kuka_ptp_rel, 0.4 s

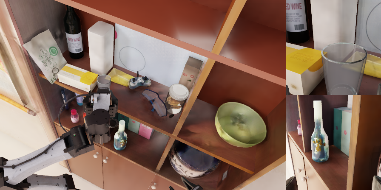R joints 89 72 22 49 40 0, 116 -59 207, 66 75 -1, 75 -66 1, 64. L joints -50 58 71 -12 -72 1, 272 328 447, 93 38 1, 38 -93 0, 74. Camera -206 126 1062, 65 6 -76, 24 -96 13

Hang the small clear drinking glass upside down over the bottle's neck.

R: GRIP(64.1)
L: PTP_REL {A1 9.89, A2 3.65, A3 1.02, A4 2.31, A5 10.31, A6 -0.62}
L: GRIP(73.3)
